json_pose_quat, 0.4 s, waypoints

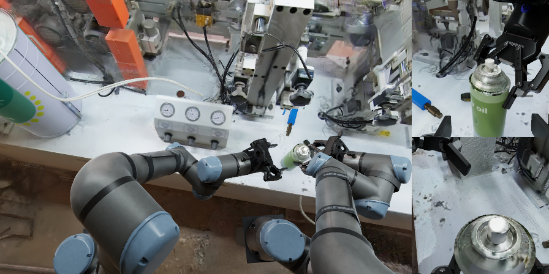R 281 -449 128, 40 58 -71, 83 -56 0, 69. L 268 -367 167, 19 -88 -43, -98 -21 0, 88. Camera 39 -81 994, 37 -2 -93, -7 -100 0
{"right": {"position": [0.281, -0.449, 0.128], "rotation": [0.177, -0.817, -0.433, -0.336], "gripper": 0.069}, "left": {"position": [0.268, -0.367, 0.167], "rotation": [0.335, 0.657, -0.530, 0.418], "gripper": 0.088}}

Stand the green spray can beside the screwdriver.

{"right": {"position": [0.282, -0.448, 0.121], "rotation": [0.179, -0.818, -0.433, -0.333], "gripper": 0.087}}
